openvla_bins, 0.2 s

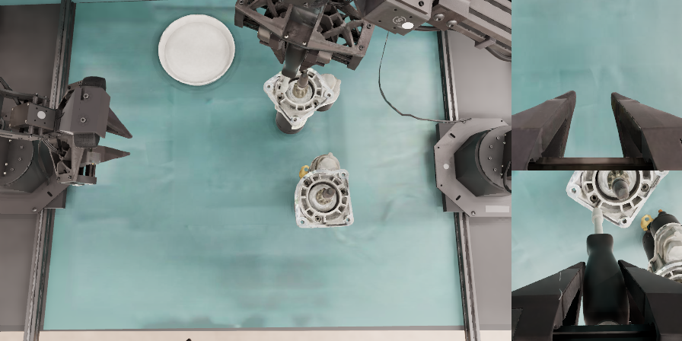R 51 -150 518, -4 18 98, 93 36 -3, 22. L -217 -44 644, 55 16 82, -1 98 -18, 25. Camera 799, 2 -19 -98

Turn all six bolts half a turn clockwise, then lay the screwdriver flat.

133 134 128 134 114 43 0 128 128 128 128 128 128 90
